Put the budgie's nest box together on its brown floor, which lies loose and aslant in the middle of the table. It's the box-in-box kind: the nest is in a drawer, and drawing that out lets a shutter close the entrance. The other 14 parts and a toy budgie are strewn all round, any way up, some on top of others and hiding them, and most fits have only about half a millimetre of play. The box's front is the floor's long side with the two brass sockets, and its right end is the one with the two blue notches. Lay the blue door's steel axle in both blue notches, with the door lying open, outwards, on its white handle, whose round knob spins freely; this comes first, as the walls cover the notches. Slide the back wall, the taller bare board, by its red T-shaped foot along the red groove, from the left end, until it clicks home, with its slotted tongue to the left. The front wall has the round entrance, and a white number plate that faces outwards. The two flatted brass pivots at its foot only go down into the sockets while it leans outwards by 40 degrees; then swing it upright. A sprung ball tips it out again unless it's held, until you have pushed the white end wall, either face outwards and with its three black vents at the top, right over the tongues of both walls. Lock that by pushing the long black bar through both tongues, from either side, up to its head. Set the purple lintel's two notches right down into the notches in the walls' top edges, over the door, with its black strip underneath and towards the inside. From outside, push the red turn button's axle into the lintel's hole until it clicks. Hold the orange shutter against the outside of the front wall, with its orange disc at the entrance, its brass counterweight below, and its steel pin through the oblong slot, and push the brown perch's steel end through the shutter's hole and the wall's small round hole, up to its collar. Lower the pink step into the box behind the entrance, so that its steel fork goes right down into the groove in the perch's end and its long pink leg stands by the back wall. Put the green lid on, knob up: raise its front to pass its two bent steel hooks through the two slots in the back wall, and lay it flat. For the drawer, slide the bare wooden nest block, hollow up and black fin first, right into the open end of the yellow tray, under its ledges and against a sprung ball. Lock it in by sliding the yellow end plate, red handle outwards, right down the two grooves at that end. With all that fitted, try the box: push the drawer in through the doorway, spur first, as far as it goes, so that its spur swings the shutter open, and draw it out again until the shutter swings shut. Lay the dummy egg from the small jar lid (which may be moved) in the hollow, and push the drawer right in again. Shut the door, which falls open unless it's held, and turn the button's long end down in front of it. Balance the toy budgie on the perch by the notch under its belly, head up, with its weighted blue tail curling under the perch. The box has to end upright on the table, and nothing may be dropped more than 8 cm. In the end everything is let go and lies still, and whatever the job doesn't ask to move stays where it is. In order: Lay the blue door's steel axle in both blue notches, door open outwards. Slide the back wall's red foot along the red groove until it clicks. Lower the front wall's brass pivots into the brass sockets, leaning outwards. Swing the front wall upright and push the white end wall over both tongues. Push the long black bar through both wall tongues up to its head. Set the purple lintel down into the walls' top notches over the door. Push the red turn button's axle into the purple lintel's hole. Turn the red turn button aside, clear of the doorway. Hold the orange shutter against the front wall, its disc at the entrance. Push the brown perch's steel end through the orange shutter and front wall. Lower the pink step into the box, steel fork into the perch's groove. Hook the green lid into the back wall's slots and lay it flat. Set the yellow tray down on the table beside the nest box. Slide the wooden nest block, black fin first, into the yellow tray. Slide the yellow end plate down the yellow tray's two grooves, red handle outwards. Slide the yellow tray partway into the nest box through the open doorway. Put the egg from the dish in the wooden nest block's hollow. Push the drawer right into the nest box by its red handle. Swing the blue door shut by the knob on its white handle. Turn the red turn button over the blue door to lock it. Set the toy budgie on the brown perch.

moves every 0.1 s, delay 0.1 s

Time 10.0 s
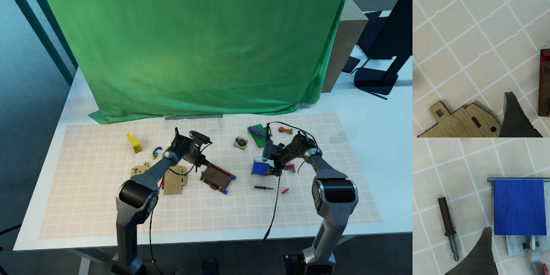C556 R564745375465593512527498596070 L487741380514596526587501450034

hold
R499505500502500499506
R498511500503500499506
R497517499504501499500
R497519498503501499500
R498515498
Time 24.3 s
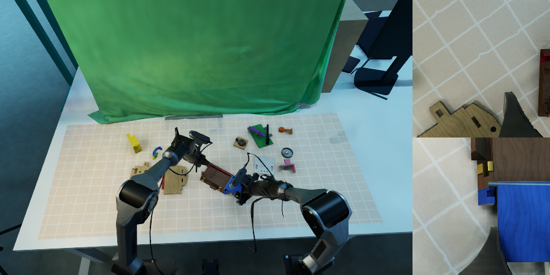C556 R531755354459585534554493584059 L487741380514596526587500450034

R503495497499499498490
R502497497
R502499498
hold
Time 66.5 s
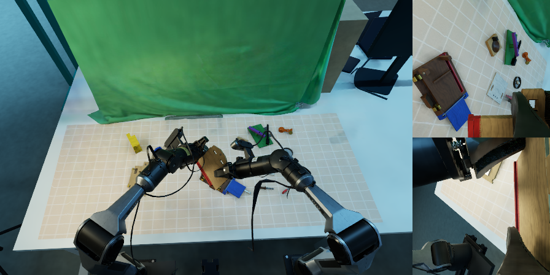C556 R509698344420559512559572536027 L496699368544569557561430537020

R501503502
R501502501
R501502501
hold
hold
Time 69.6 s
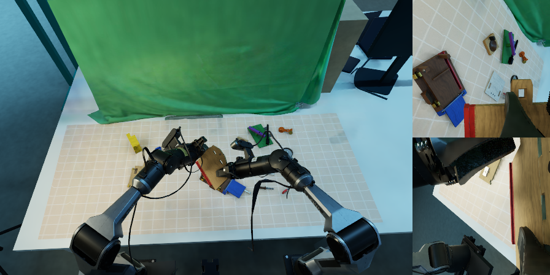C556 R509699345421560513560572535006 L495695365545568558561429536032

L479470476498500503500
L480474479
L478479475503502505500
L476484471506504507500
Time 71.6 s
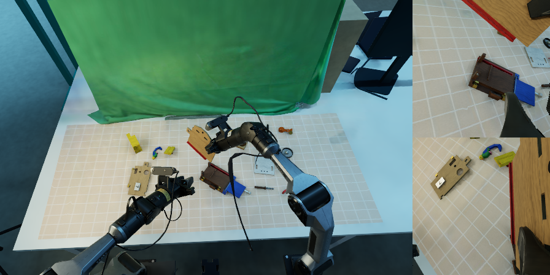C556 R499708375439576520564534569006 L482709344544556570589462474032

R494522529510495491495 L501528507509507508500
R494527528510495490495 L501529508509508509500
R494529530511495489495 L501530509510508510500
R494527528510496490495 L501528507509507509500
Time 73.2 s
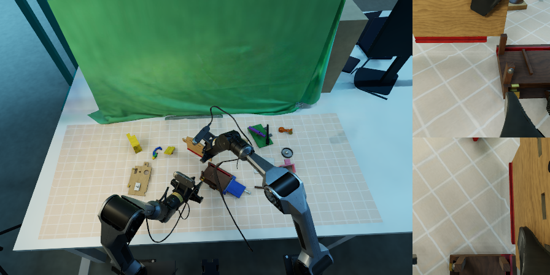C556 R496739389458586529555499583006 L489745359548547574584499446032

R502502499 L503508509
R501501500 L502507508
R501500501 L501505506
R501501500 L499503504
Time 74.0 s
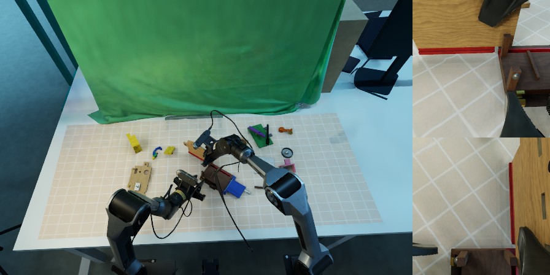C556 R497742386459587529555498584006 L491747362549547574584499445032

R500498502 L498501501
R500497503 L498501500
R499498502
hold
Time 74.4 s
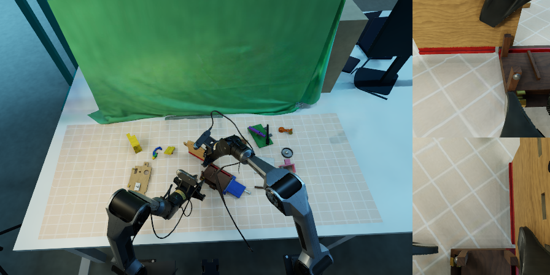C556 R497742386459586530555497584006 L490747363549547574584499445032

hold
hold
hold
R501503499 L500504506
R502506497 L501506512499500500500
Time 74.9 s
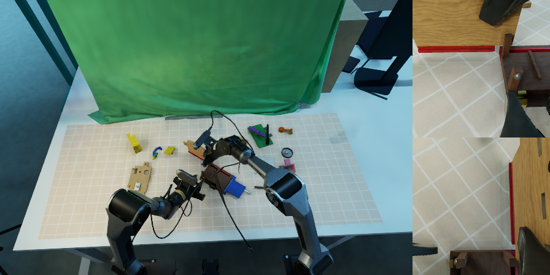C556 R496741387459586531555497583006 L490748363548547574584499446032

R502507495 L504507515
R501506495499500500495 L508506513
R500503496 L507506508
R499501498 L507505506
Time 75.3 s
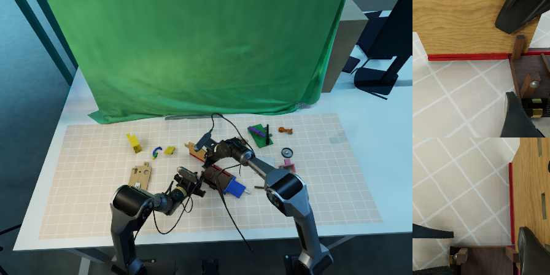C556 R498744385459586531555496583006 L491750367547547574584499446032

L507505505
L507504505
L505504504
L506504504
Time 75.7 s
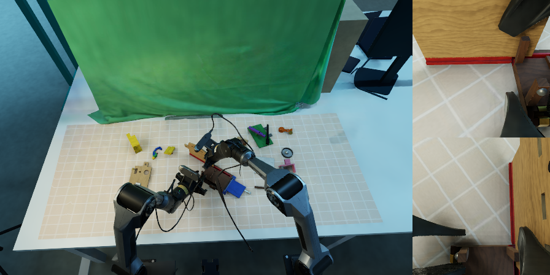C556 R498744385459586531555496583006 L492751370547547574584499446032

L506505504
L506504503
L505502501
L504501499
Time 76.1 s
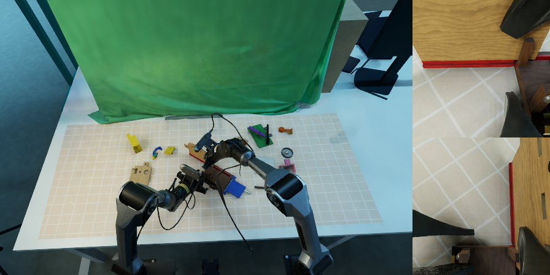C556 R497744385459586530555497583006 L493752371547547574584500446032

L503501498
L503501498
L503501498
L503501498
L502500499
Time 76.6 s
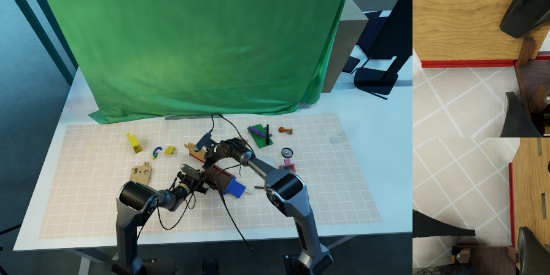C556 R497744385459586530555497583006 L493753371547548574584499446032

hold
hold
hold
L501500500500500500468
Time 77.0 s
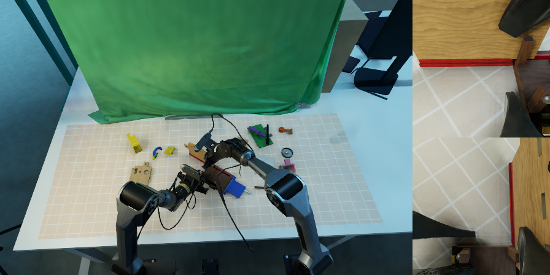C556 R497744385459586530555497583006 L493753371548548574584499446032

L501500500500500500468
L500500500500500500483
L499500500500500500492
L499500500500500500492
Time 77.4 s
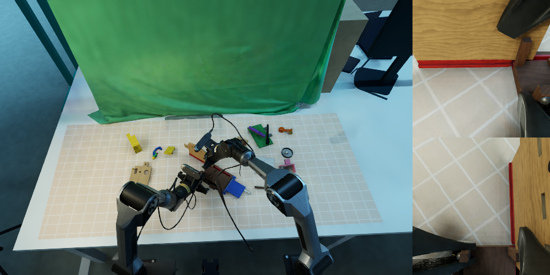C556 R497744385459586530555497583006 L493753371548548574584499446009

L500500500500500500492
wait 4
R502500499
R503500499
R505500498
R505500497
R506500496
R506501496
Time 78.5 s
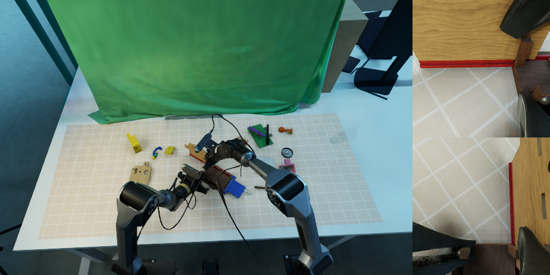C556 R498744384459586531554496584006 L493753371548548574584499446009

R504501496
R504501496
R504501497
R504501496
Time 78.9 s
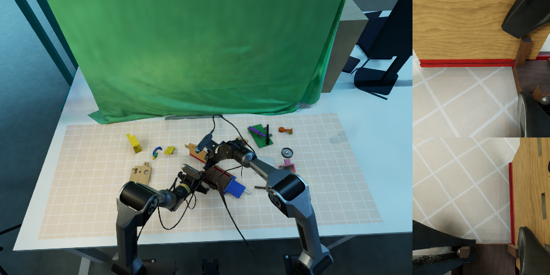C556 R498743384458585532555496584006 L494753371548548574584499446009

R504501496
R503501497
R503501497
hold
hold
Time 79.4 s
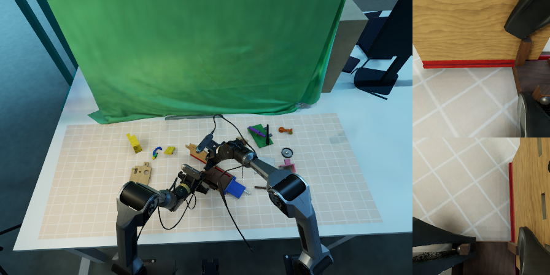C556 R499744384458585531555496584006 L494753371548548573584499446009

R500500499499501499495
R500501499498502499495
R503500497
R506500496
R508500495
R508500495
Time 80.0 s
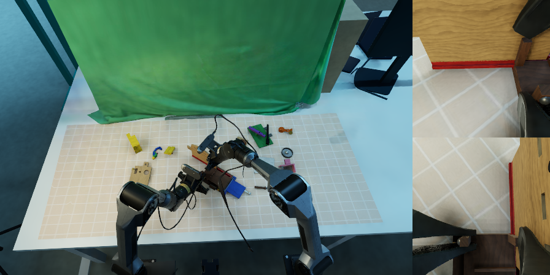C556 R501744382460587529556498583006 L494753371548548573584499446009

R507500495
R505500496
R504500497
R504500496
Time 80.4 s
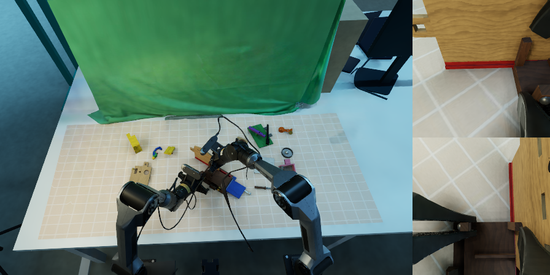C556 R504744380461587529556498583006 L494753371548548573584499445009

R504500496
R505501496
R503500498
hold
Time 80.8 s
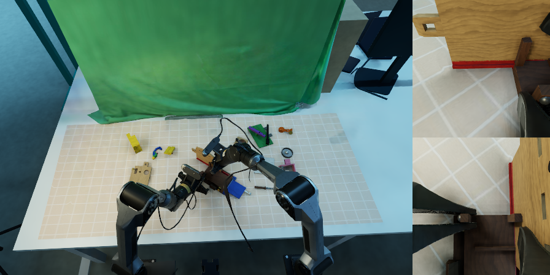C556 R506744379460587529556498583006 L494753371548548573584499445009

hold
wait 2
R500500499502500502495
R501500499503500503495
R505500496503500502495
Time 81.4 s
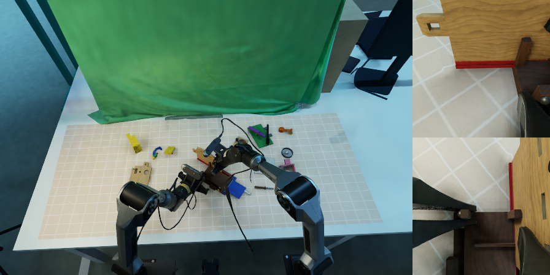C556 R507744379460587530556498583006 L494753371548548573584499445009

R509500495
R513500493
R514500492
R515501490
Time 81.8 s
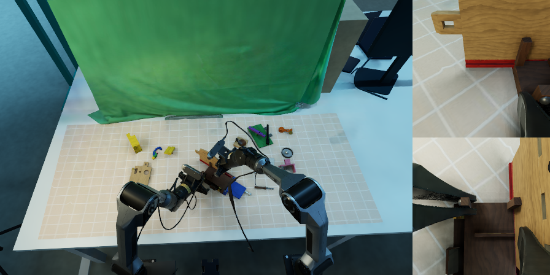C556 R510744376458585531557498582006 L495752370549548573583500444009

R517501488 L496501502
R518501487 L494501503499497500492
R518502487500497498495 L492502505498496499492
R516502489500497497495 L490502506498495499492
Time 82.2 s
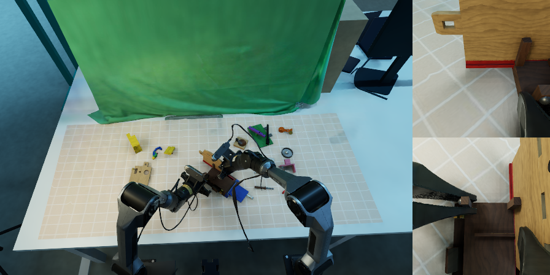C556 R514743374457584534560499580006 L498752369552547571580501440009

R515502490500496496495 L487502508498494499492
R515503490500495496495 L485503509498493499492
R514503491500495496495 L483503510498492499492
R514503491500494496495 L482503511498492499492
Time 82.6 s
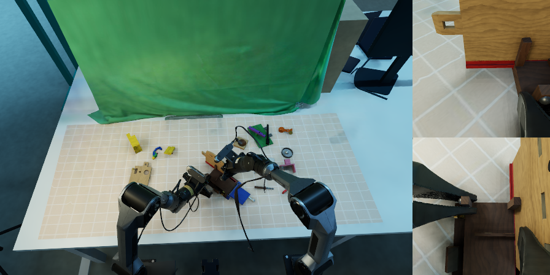C556 R516743372457583534562500579006 L500752368554547570578502438009

R516503490500494495495 L481503512497491499492
R517504489500493495495 L480503512497491498492
R518504489500493495495 L479503513497490498492
R516504490500493494495 L477503514497490498492
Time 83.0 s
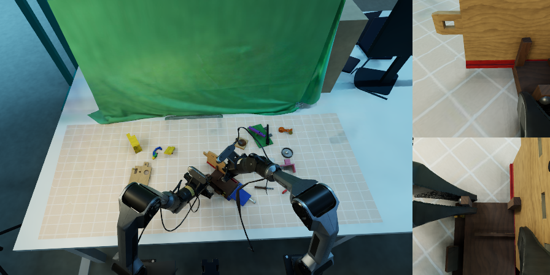C556 R517743371456583535563500578006 L501752367555547569577502437009

R514504492500492494495 L477504515497489498492
R513504493500492494495 L475504516497488498492
R513504493500492494495 L475503516497488498492
R513504493500492494495 L475503516497489499492
R513504493500492494495 L475504516497489499492
R513504493500492494495 L475504516497488498492
R513504493500492494495 L475503516497488498492
R513504493500492494495 L475503516497488499492
R513504493500492494495 L475504516497489499492
R513504493500492494495 L475504516497489499492
R513504493500492494495 L475503516497488498492
R513504493500492494495 L475504516497488498492
R510503495500494495519 L480503513497491499514
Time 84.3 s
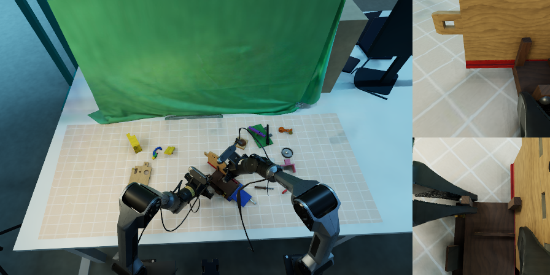C556 R518743371456583535563501578006 L501752366556547569577503436009

R508502496500495496519 L484502510498492499511
R506501499500497498513 L488501508499494499508
R501502504500501500500 L502500498501501501500
R499502505 L508500494502504502500
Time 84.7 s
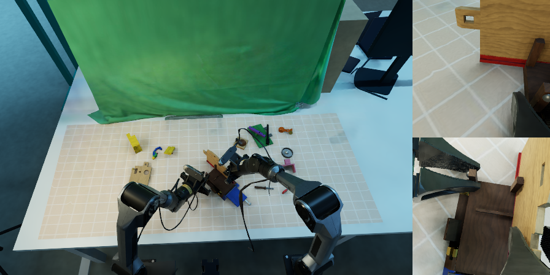C556 R519743369457584532559499581024 L497752370551547572582499443020

R498501506500503501500 L510499493502505502500
R497501507500504502500 L512499491502506502500
R496501507500504502500 L514499490503507503500
R496501507500503502500 L513499491503506502500
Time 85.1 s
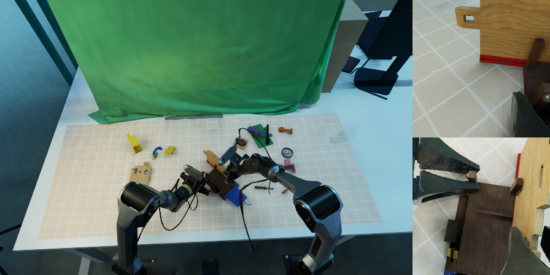C556 R519742369456584532560500580024 L497752369551547572582499443020

R497501507 L512499492503506502500
R498502507 L510499493502505502500
R498503506 L510499493503505502500
R498503506 L509499493503505502500
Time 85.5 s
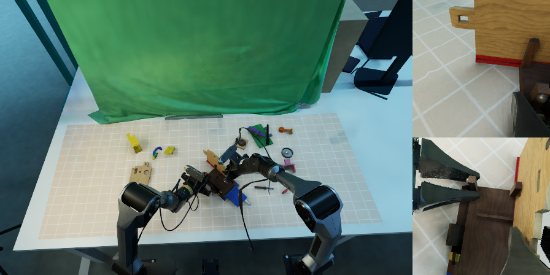C556 R518742369455583533561501579024 L498752369551547572582499442020

R499504506 L509498493503505502500
R500503505 L507498495502505502500
R500502503 L505499496502503501500
R500501502 L504499497
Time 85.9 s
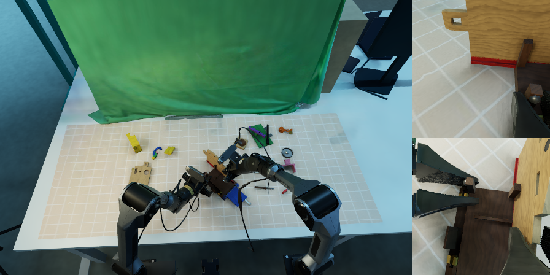C556 R518742370456583533561501579024 L499752368552547571581500441020

L504499497
L504499497
L503499498
L502500498
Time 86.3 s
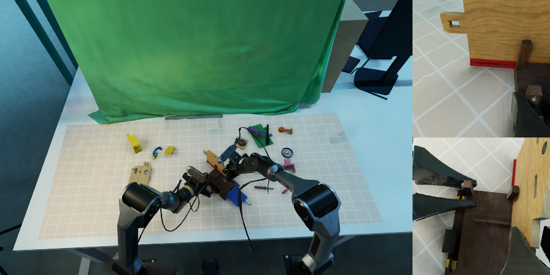C556 R518743371456583534562501579024 L499752368553546571580501440020

hold
hold
hold
hold
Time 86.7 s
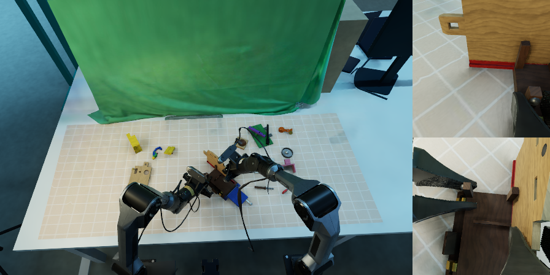C556 R518743371456583534562501579024 L500752368553546571580501440020

R502491499 L496495493
R504482498 L491491487
R506474496500499501500 L487488483
R507470495 L485486483500499501500
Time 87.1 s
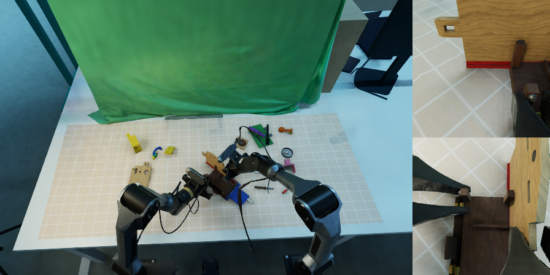C556 R518741371456583534562502578024 L499751366553546571579501439020

R508477491498500499500 L486486486
R508484486497501498500 L486487488
R509493483497502496500 L484484492500497498500
R508499482497502495500 L482479493501498497500
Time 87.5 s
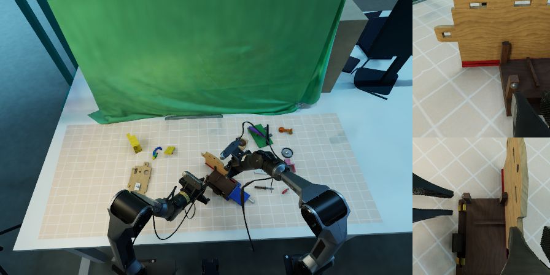C556 R520733369455583534563502578024 L497746359555546570578502438020

R508504481496503494500 L486471506503500494500
R508507481496503493500 L491465517505502491500
R507505485497502495500 L494472519504501492500
R507505486498502495500 L496469524505503492500
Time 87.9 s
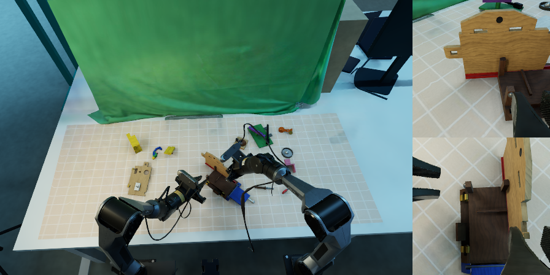C556 R522733365461586534567501575024 L494738359560539570576501435020

R508506485498502495500 L496465530507504491500
R506505487498501496500 L496472526505503493500
R507505487499502495500 L494473525505505494500
R507505487499502495500 L492474528505506495500
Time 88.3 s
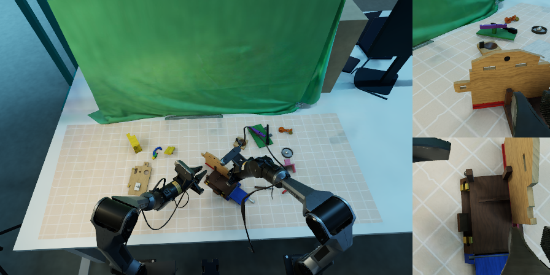C556 R523735362465588533569499573024 L495729365567530567571500429020

R509507485500504494500 L488476532505508497500
R510508484500504493500 L487481532504509499500
R511509482502505493500 L484492531502510501500
R511509482503506493500 L482499531500510503500
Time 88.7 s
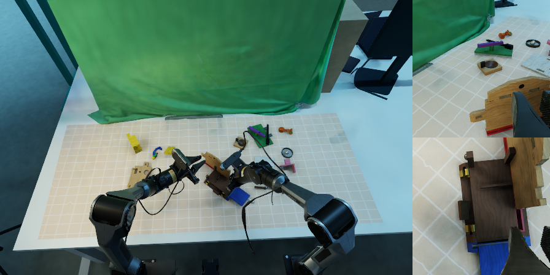C556 R525737358472590534572496570024 L493722373576525560561503421020

R510509482505506494500 L481508530499510505500
R509509482506506494500 L481514530498509507500
R507508483506505496500 L481522530497509508500
R505508484507504497500 L481528530497508508500
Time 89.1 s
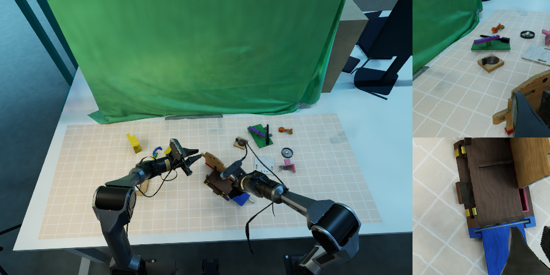C556 R528741352481590540576488564024 L490725381583530548548507413020

R502508484507502499500 L481533528497508508500
R500508484507501500500 L482535526496507508500
R498508484506500501500 L485536523496506508500
R496508483505499502500 L487536521496506508500
